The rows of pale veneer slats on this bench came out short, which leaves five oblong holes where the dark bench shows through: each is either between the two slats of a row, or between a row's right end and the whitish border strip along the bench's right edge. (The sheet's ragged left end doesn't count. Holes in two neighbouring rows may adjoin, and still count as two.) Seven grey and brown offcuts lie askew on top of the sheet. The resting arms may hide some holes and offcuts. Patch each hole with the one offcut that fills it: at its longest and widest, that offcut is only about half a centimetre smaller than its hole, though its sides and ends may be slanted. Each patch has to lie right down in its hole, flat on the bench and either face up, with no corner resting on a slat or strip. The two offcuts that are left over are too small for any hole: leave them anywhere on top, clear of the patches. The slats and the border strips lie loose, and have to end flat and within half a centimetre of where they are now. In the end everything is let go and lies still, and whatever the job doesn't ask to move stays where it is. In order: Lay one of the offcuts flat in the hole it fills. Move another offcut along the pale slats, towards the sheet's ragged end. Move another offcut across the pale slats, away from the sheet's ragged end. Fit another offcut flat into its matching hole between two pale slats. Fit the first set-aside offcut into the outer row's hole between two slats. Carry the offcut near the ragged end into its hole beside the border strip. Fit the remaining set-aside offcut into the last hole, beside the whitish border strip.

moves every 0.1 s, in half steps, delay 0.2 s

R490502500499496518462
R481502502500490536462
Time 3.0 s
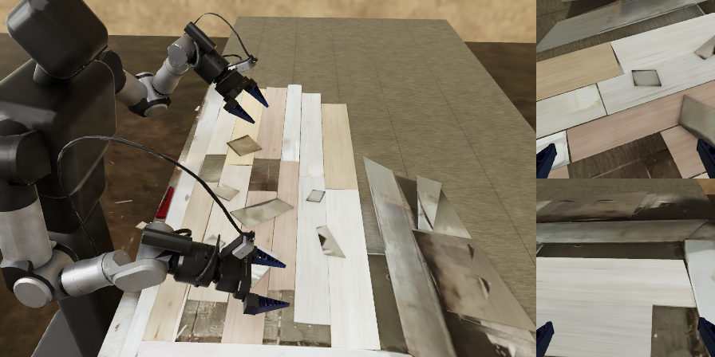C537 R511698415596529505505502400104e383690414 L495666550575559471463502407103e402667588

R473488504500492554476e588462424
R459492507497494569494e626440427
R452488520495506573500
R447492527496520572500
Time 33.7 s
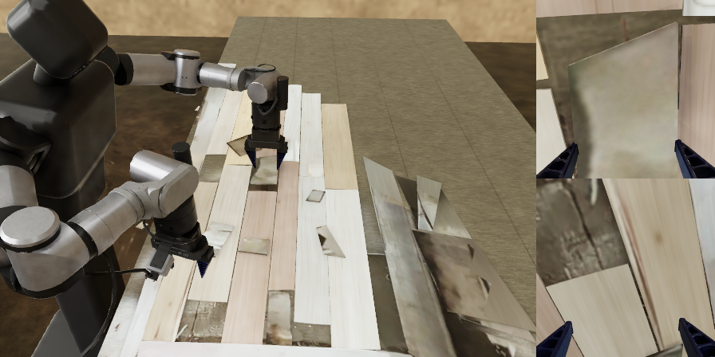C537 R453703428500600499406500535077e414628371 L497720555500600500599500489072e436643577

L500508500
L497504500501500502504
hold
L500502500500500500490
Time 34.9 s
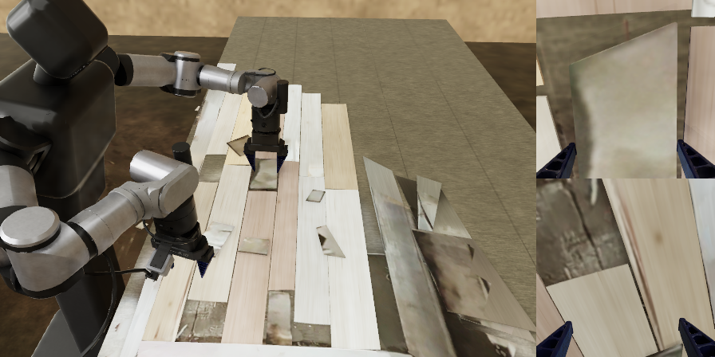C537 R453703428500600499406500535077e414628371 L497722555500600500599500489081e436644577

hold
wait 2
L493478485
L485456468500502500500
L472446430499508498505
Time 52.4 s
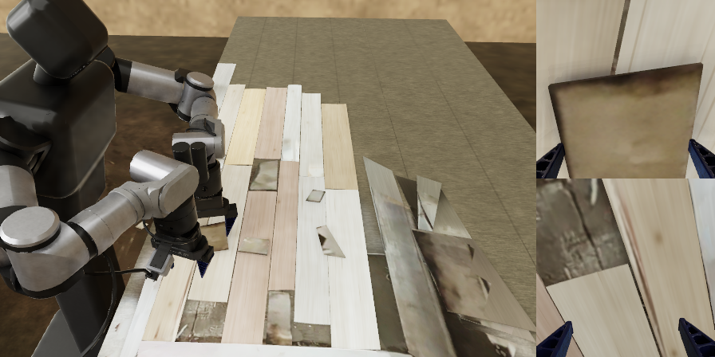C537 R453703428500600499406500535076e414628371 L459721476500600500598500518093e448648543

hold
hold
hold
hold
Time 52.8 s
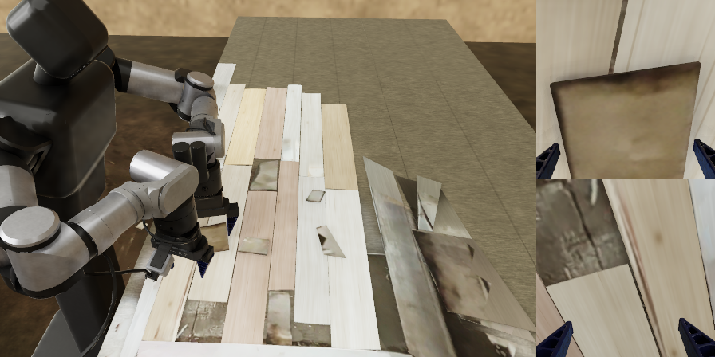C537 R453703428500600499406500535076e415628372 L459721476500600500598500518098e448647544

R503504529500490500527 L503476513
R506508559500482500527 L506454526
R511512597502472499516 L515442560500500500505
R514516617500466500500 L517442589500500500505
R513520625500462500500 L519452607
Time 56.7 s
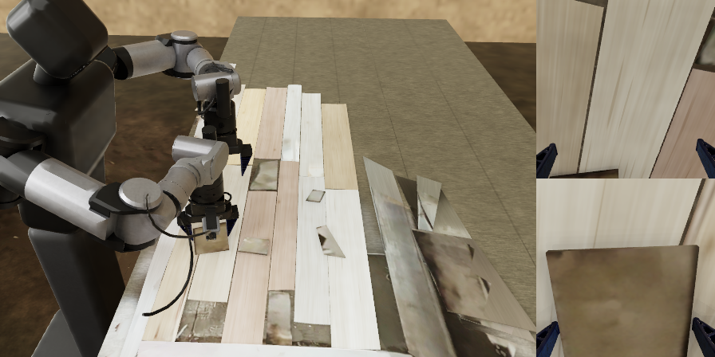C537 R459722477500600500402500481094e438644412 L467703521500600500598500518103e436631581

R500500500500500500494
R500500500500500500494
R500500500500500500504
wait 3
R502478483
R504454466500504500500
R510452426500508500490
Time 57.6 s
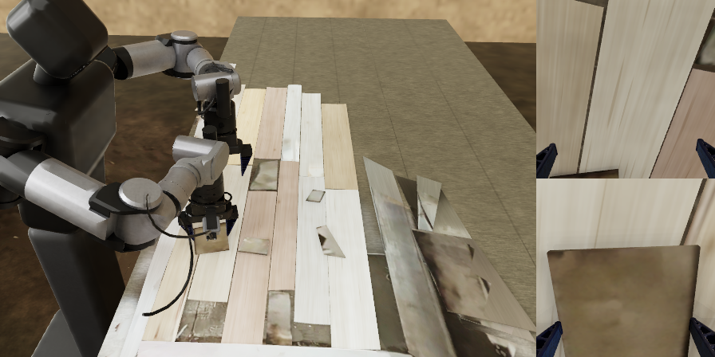C537 R459721476500600500402500482091e438644410 L467703521500600500598500518103e436631581

R512460393502512499504
R512478375500516500500
R509488377500514500500
R510498374500514500500
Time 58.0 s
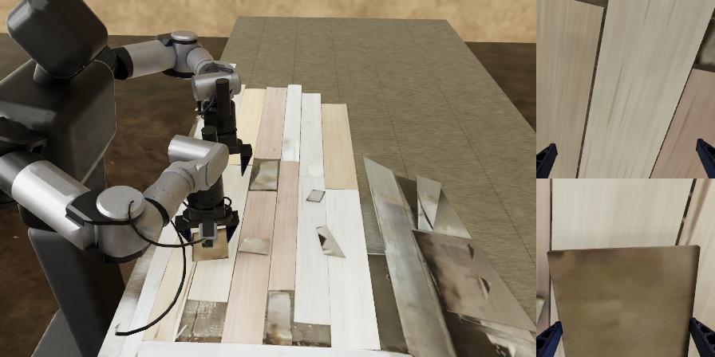C537 R462713459500600500401500489091e434638396 L467703521500600500598500518103e436631581

R510502374500514500500
R510508374501516502500e439498436
R511512376501516502500e441502445
R507520400498514501500
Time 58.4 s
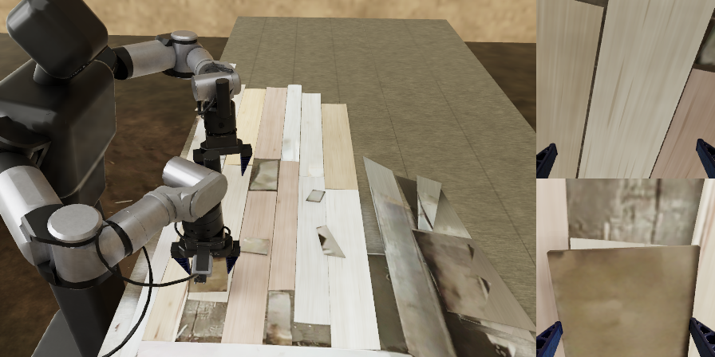C537 R464713429501600500400501499091e422634379 L467703521500600500598500518103e436631581

R505522429500510500500
R502512468
R500504487
hold
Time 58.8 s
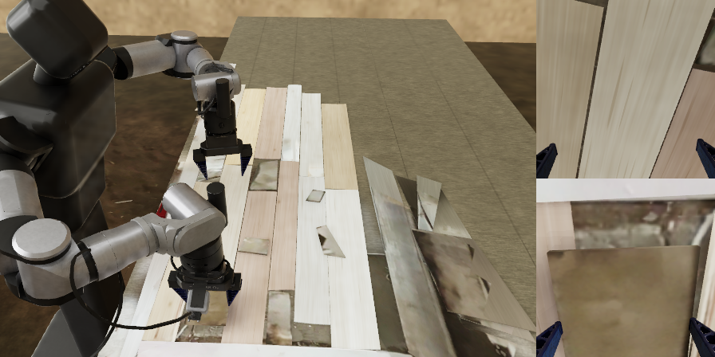C537 R466716414500600500400500506091e414634372 L467703521500600500598500518103e436631581

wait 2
R491508492
R483514483500502500500
R480520478
R482522478498502501500
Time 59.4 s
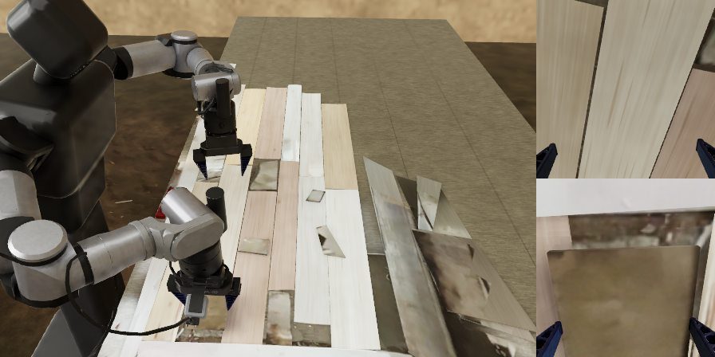C537 R465717413501600501400500507091e413634371 L467703521500600500598500518103e436631581

R487520487
R492516493
R497508497
R497504497
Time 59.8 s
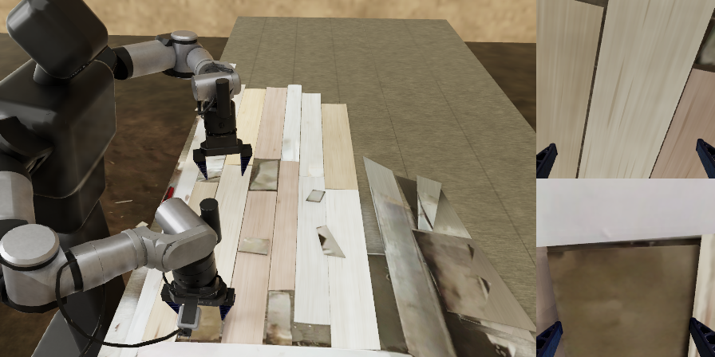C537 R462721409500600500400500508091e410635369 L467703521500600500598500518103e436631581

hold
hold
R499502498500500500514
R499502498500500500507
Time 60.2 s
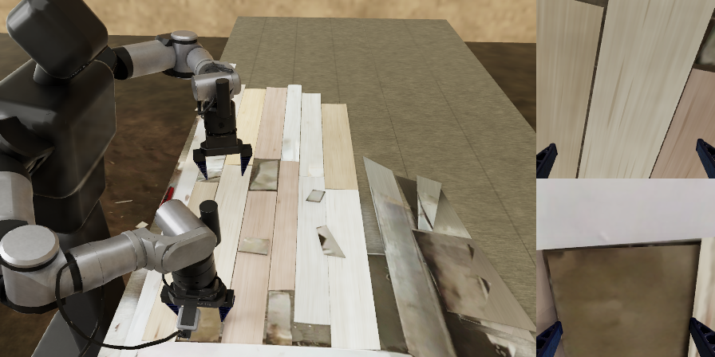C537 R462721409500600500400500508091e410635369 L467703521500600500598500518103e436631581

hold
hold
hold
hold
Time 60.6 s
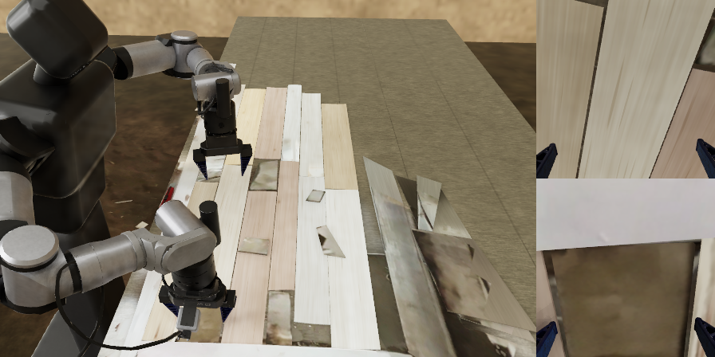C537 R462722409500600500400500508099e410635369 L467703521500600500598500518103e436631581

R507478515497490500500
R511454530493480501500
R527450568485456497470
R537458594479436496470
R541470608479430493483
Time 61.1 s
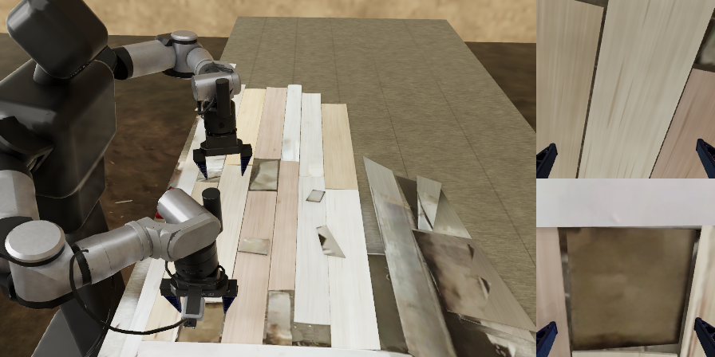C537 R463716413500600495400500497093e414634373 L467703521500600500598500518103e436631581

R543478601477432490500
R539488600478432489500
R540490601480432485500
R540496598482432484500
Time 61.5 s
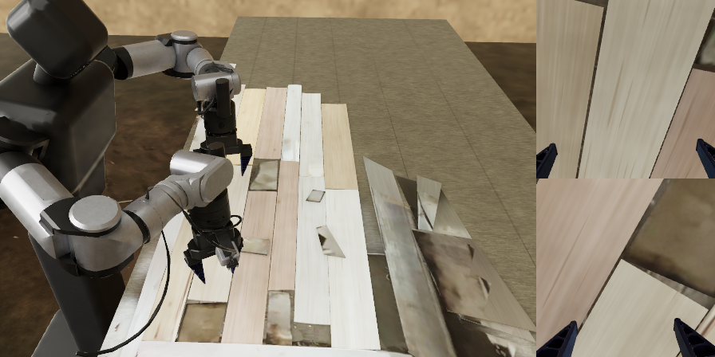C537 R472711437514597481418500443070e432635392 L467703521500600500598500518103e436631581

R540500601485432481500
R540508601488434479500
R537512601490432478500e518498560
R527518578492448483500
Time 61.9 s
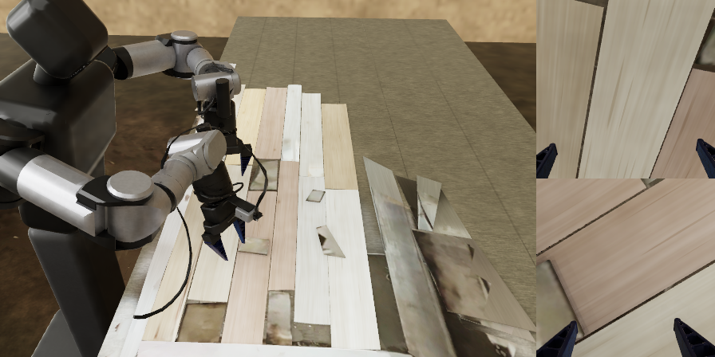C537 R480711455534592481451501413070e439635406 L467703521500600500598500518103e436631581

R518522555496464488500
R510514525498484494500
R501506507
hold
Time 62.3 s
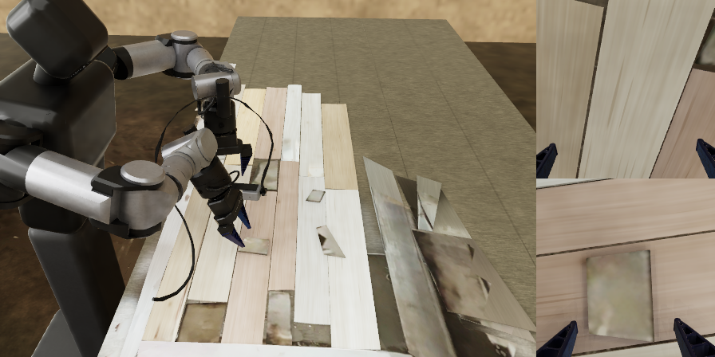C537 R486715470549587492484500401070e441636414 L467703521500600500598500518103e436631581

hold
hold
R517508499
R532516498500498500500
R535522495500496500500
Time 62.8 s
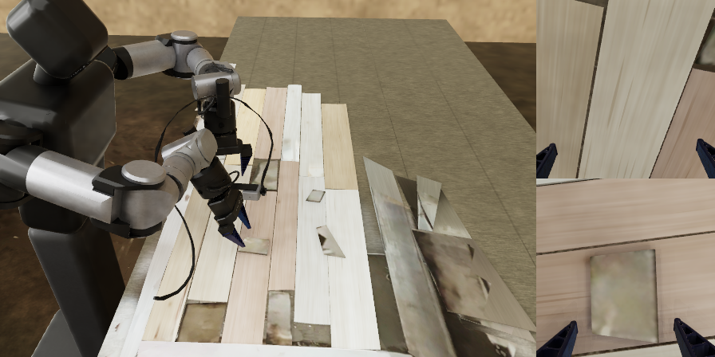C537 R487715470549587492484500401070e441637415 L467703521500600500598500518103e436631581

R530524496
R516522497
R503518500
R498514501
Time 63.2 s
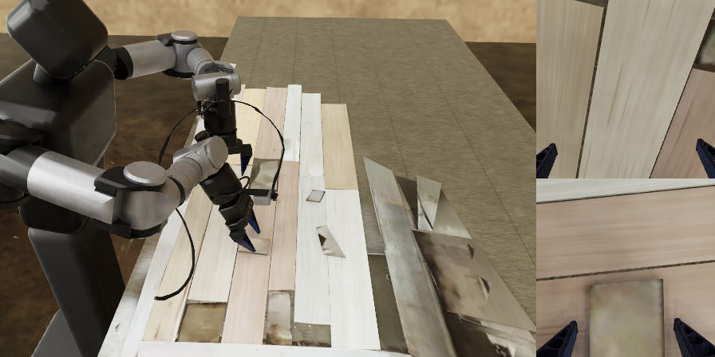C537 R493719469550586492485500401070e441638416 L467703521500600500598500518103e436631581

R498510501
R500504500
hold
hold
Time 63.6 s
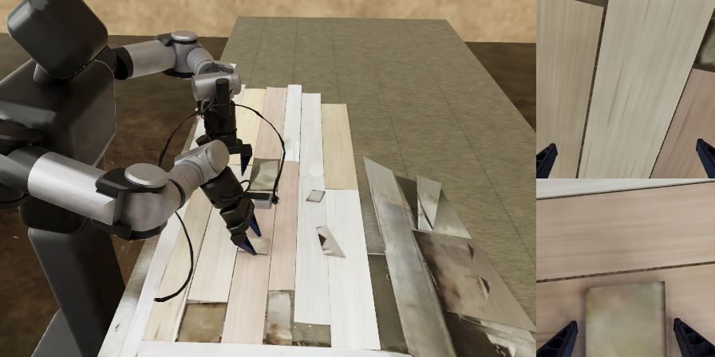C537 R493722469550587492485500401070e441639416 L467703521500600500598500518103e436631581

hold
R500502503
R498504501
hold
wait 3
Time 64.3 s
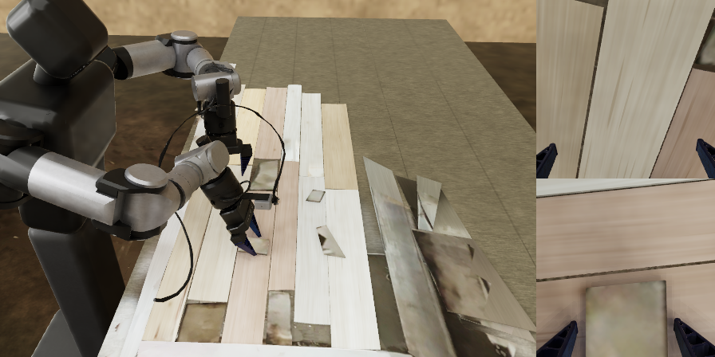C537 R493722469550587493485500401070e440640416 L467703521500600500598500518103e436631581

hold
R500504500
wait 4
R497500500
R497498500
R499498498
hold
R500498500500500500479
R500498500500500500479
R500498500500500500488
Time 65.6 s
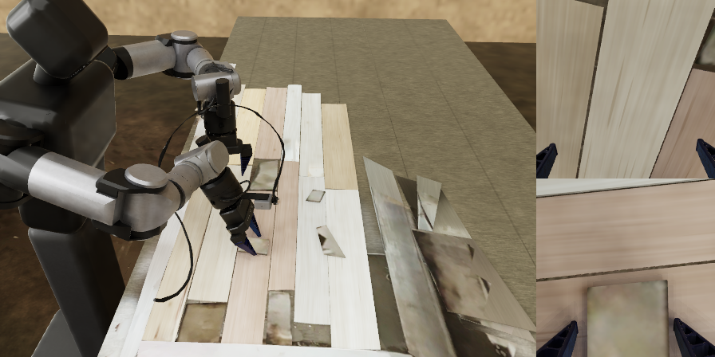C537 R493722469550586493485500401061e440640416 L467703521500600500598500518103e436631581

R500498500500500500494
R502498499500500500494
R502498499500500500494
R500498500500500500504
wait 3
R506476485
R513454469
R533448433
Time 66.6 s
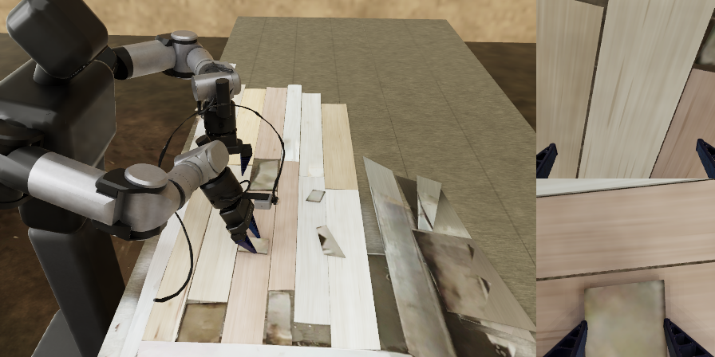C537 R492720468549587493486500401055e440638413 L467703521500600500598500518103e436631581

R542458402
R550470383502500499500
R547484386
R546494381500500500500e466502435
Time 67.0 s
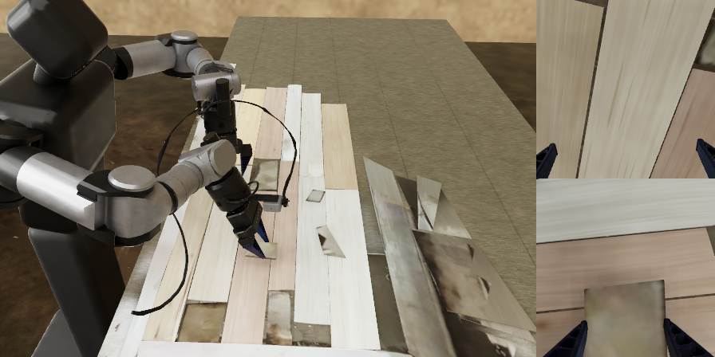C537 R500712453550587493486500401055e438633403 L467703521500600500598500518103e436631581

R549498379e466508445
R548506377
R549508376500502500500
R538516403
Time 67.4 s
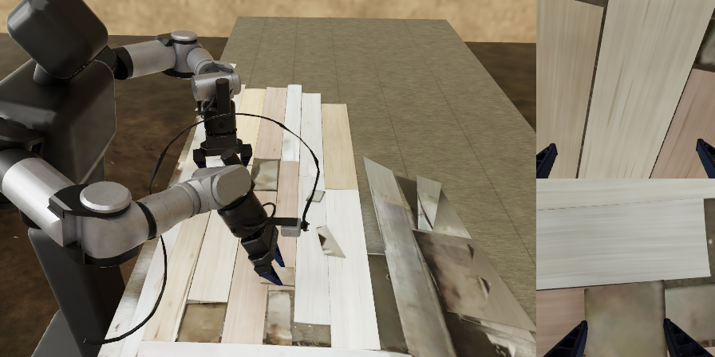C537 R510710429550586494488500401055e432631390 L467703521500600500598500518103e436631581

R528520429
R511514466
R503506488
hold
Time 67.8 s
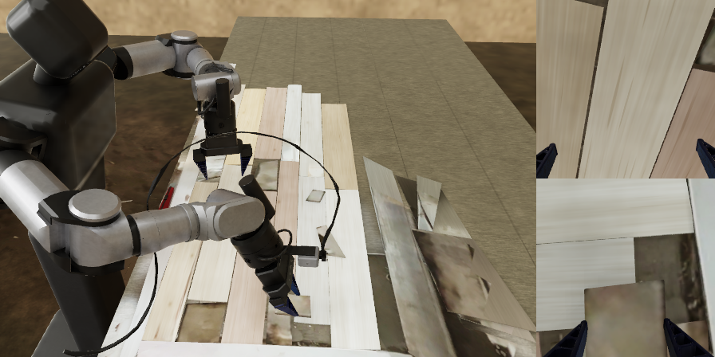C537 R517712410550586493488499401055e429632387 L467703521500600500598500518103e436631581

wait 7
R510506490
R519510479
R532520464
R542526456500500500500
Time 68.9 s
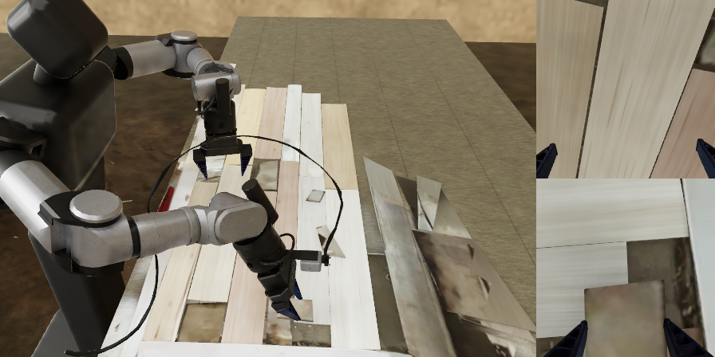C537 R518713410550586494488500401055e430633387 L467703521500600500598500518103e436631581

R534526460
R526522469
R515518483
R507514489
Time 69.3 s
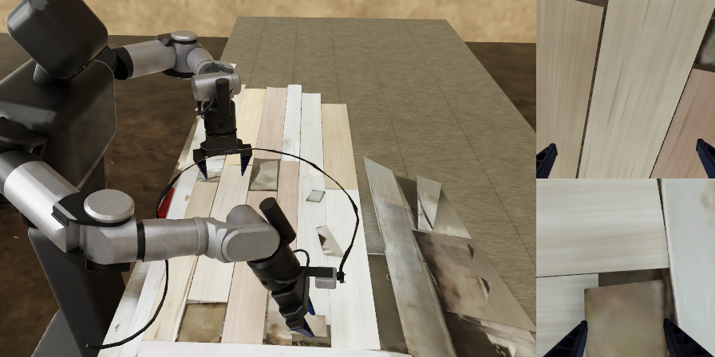C537 R526718403550587494489500401055e432636392 L467703521500600500598500518103e436631581

R502508496
hold
hold
hold
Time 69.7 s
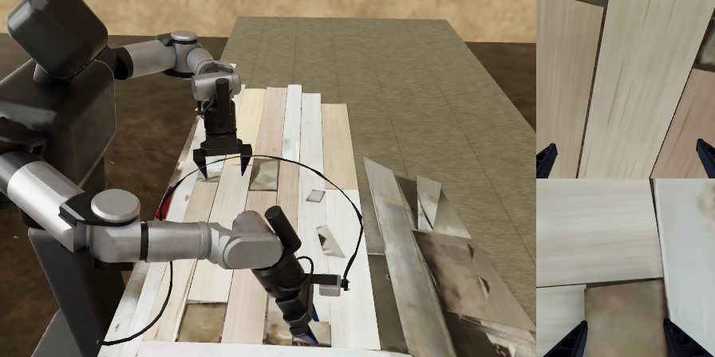C537 R527721401550587494488500401055e433638395 L467703521500600500598500518103e436631581

R500500500500500500514
R500500500500500500507
hold
hold
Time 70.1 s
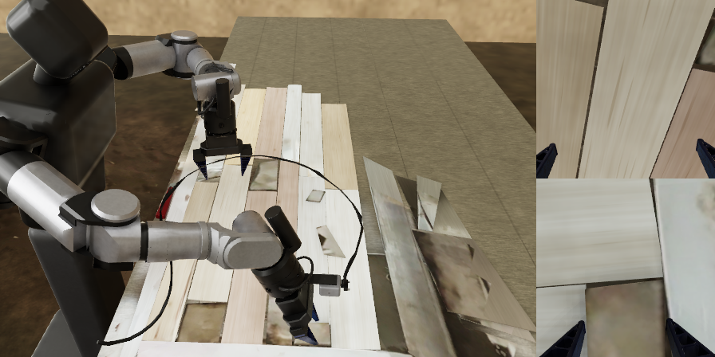C537 R527721401550587494488500401064e433638395 L467703521500600500598500518103e436631581

hold
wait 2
R497480500
R494462499
R484438500500500500540
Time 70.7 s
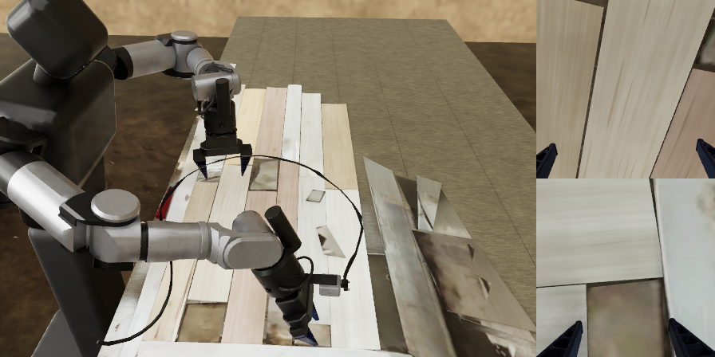C537 R526720401549587494488500401063e433636393 L467703521500600500598500518103e436631581

R473426504500498500540
R474436506499496498527
R478454508499498498509
R487478506
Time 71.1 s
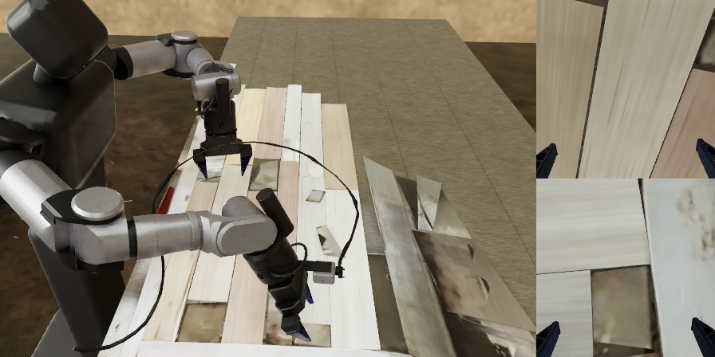C537 R522709401549587494488500401098e430631388 L467703521500600500598500518103e436631581

R498490501
hold
hold
hold
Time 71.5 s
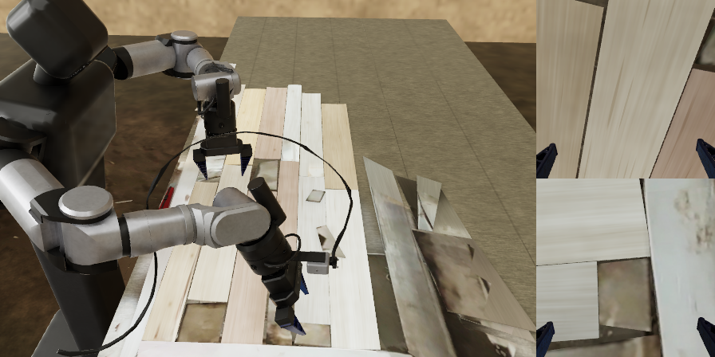C537 R520705402550587494488500401103e428628384 L467703521500600500598500518103e436631581

hold
hold
hold
hold
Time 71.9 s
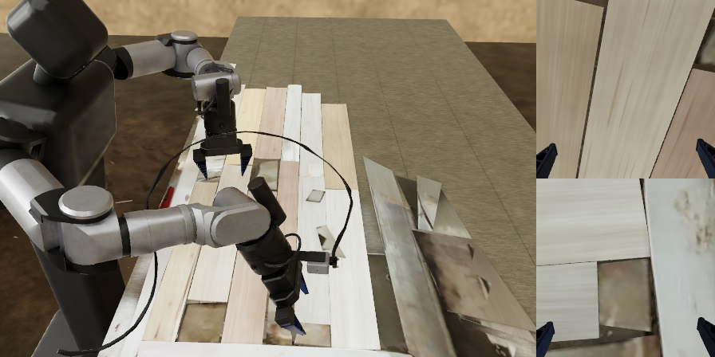C537 R520705402550587494488500401103e428628384 L467703521500600500598500518103e436631581

hold
hold
hold
hold
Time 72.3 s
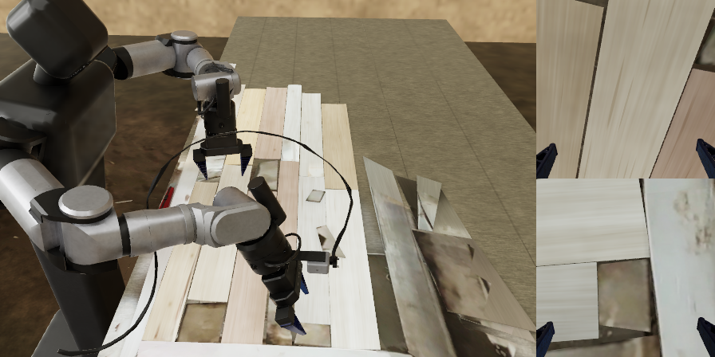C537 R520705401550587494488500401103e428628384 L467703521500600500598500518103e436631581

hold
hold
hold
hold
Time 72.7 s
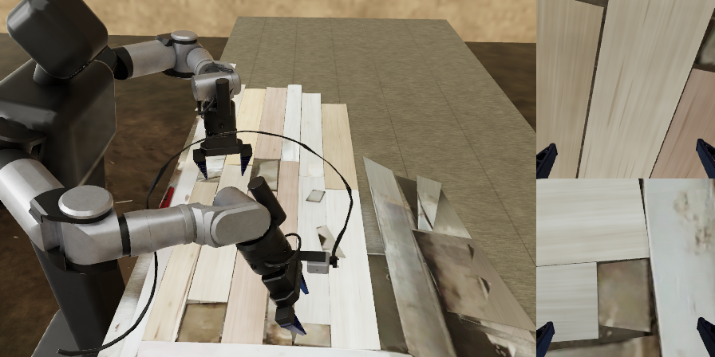C537 R520705401550587494488500401103e428628384 L467703521500600500598500518103e436631581

done
